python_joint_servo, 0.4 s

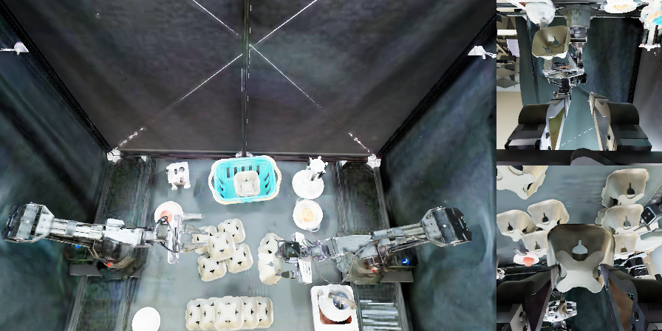R joints 9 -30 43 1 28 8, -65 -120 212, -13 72 -68, -99 -8 11, 54. L joints 0 -33 67 -3 -34 1, 2 120 259, 1 -100 1, 100 1 -1, 22. Camera -223 -3 1254, 44 -1 -90, 2 -100 2
right.servo_j([0.155, -0.515, 0.757, 0.020, 0.482, 0.135])
right.gripper.move(0.054)
left.servo_j([-0.006, -0.577, 1.170, -0.047, -0.600, 0.021])
left.gripper.move(0.022)

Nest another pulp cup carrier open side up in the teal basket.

right.servo_j([0.009, -0.437, 0.969, -0.007, -0.363, 0.050])
right.gripper.move(0.021)
left.servo_j([-0.017, -0.498, 1.136, -0.063, -0.641, 0.031])
